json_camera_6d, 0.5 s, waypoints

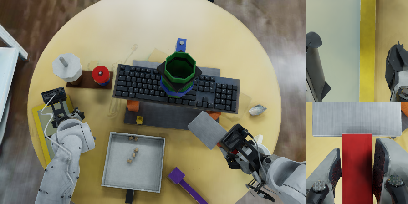R 219 132 735, -47 -23 86, 72 -66 22, 28. L -309 42 885, -38 -27 88, 90 -32 29, 52. Camera 918, 0 -31 -95
{"right": {"position": [0.219, 0.132, 0.735], "rotation": [-0.514, -0.718, -0.469, 0.721, -0.658, 0.218], "gripper": 0.028}, "left": {"position": [-0.309, 0.042, 0.885], "rotation": [-0.205, -0.906, -0.369, 0.902, -0.322, 0.289], "gripper": 0.052}}

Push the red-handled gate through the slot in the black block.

{"right": {"position": [0.192, 0.038, 0.674], "rotation": [-0.435, -0.746, -0.505, 0.788, -0.586, 0.187], "gripper": 0.000}, "left": {"position": [-0.310, 0.042, 0.885], "rotation": [-0.205, -0.907, -0.368, 0.903, -0.321, 0.287], "gripper": 0.051}}
